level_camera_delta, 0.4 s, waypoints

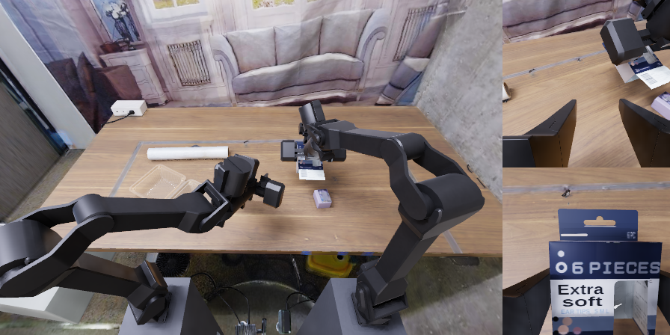R 172 526 558, 4 80 60, 100 -1 -5, 72. L 9 482 440, 43 37 82, 89 -1 -46, 38. Camera 631, -2 72 69, 100 2 0

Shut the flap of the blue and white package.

R420505495458538511460 L500500500501500500501
